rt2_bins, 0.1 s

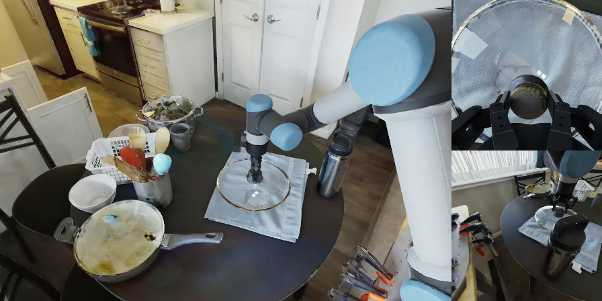R 605 -62 112, -1 0 -100, 59 -80 -1, 48. Camera 203 549 825, 51 -57 -64, -75 -66 -1

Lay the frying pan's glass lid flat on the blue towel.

0 128 127 121 128 128 128 232
